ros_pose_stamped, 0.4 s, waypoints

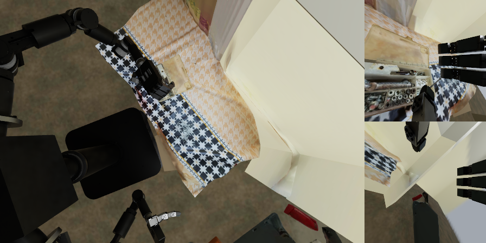R 344 -468 196, 92 0 -39, -1 100 -3, 114, tips -112 -40 144, -161 -174 131, -136 -196 131, -109 -214 123. L 494 220 106, 43 -12 -89, 65 -64 40, 38, tips -111 64 132, -109 112 126, -82 127 125, -58 146 123. Camera 519 -35 1200, 2 4 -100, 93 -37 0
right_pose: {position: {x: 0.3439, y: -0.4684, z: 0.1956}, orientation: {x: -0.012, y: 0.832, z: -0.010, w: 0.554}}
right_gripper: {position: 0.1140}
right_thumb: {thumb_x: -0.1117, thumb_y: -0.0404, thumb_z: 0.1442}
right_index: {index_x: -0.1614, index_y: -0.1735, index_z: 0.1306}
right_middle: {middle_x: -0.1363, middle_y: -0.1957, middle_z: 0.1305}
right_ring: {ring_x: -0.1092, ring_y: -0.2140, ring_z: 0.1229}
left_pose: {position: {x: 0.4941, y: 0.2197, z: 0.1058}, orientation: {x: 0.889, y: 0.396, z: 0.178, w: 0.146}}
left_gripper: {position: 0.0378}
left_thumb: {thumb_x: -0.1106, thumb_y: 0.0642, thumb_z: 0.1320}
left_index: {index_x: -0.1086, index_y: 0.1118, index_z: 0.1258}
left_middle: {middle_x: -0.0822, middle_y: 0.1275, middle_z: 0.1250}
left_ring: {ring_x: -0.0578, ring_y: 0.1456, ring_z: 0.1235}

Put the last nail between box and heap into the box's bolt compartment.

right_pose: {position: {x: 0.3439, y: -0.4688, z: 0.1954}, orientation: {x: -0.012, y: 0.832, z: -0.011, w: 0.554}}
right_index: {index_x: -0.1607, index_y: -0.1727, index_z: 0.1310}
right_middle: {middle_x: -0.1357, middle_y: -0.1950, middle_z: 0.1309}
right_ring: {ring_x: -0.1090, ring_y: -0.2138, ring_z: 0.1230}
left_pose: {position: {x: 0.4811, y: 0.3234, z: 0.0807}, orientation: {x: 0.927, y: 0.325, z: 0.185, w: 0.019}}
left_gripper: {position: 0.0373}
left_thumb: {thumb_x: -0.1107, thumb_y: 0.0639, thumb_z: 0.1322}
left_index: {index_x: -0.1087, index_y: 0.1120, index_z: 0.1260}
left_middle: {middle_x: -0.0820, middle_y: 0.1273, middle_z: 0.1250}
